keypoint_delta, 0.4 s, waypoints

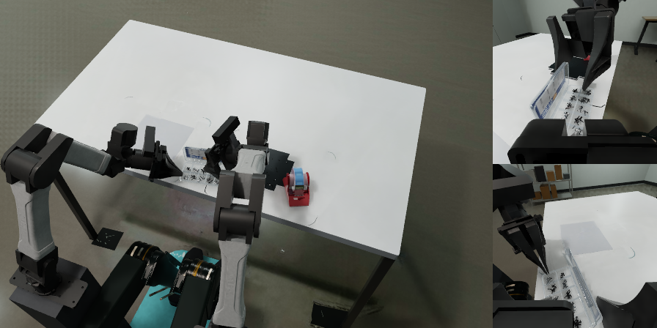R -97 994 762, -79 41 45, 51 5 86, 71. L -205 1029 743, 94 33 8, 8 1 -100, 2. Camera 1049, 0 80 60, 100 0 0

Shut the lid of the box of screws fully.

R494486469495491501500485509 L504472505501500495500500504
